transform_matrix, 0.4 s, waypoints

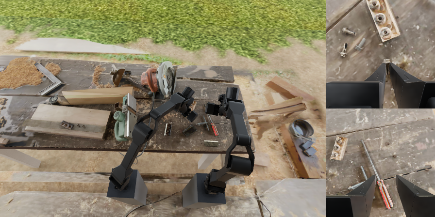R 380 -289 135, 46 -7 -88, -16 -99 -1, 30. L 431 -100 32, 28 -27 -92, -66 -75 1, 4. Camera -134 17 965, 53 2 -85, 5 -100 1
right matrix: 0.872 -0.161 0.462 0.380 -0.147 -0.987 -0.065 -0.289 0.466 -0.011 -0.885 0.135; gripper: 0.030
left matrix: 0.691 -0.665 0.284 0.431 -0.609 -0.747 -0.267 -0.100 0.389 0.012 -0.921 0.032; gripper: 0.004

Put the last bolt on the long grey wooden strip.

right matrix: 0.872 -0.161 0.462 0.380 -0.147 -0.987 -0.065 -0.289 0.466 -0.011 -0.884 0.135; gripper: 0.031
left matrix: 0.727 -0.609 0.318 0.392 -0.551 -0.793 -0.258 0.013 0.409 0.013 -0.912 0.144; gripper: 0.000
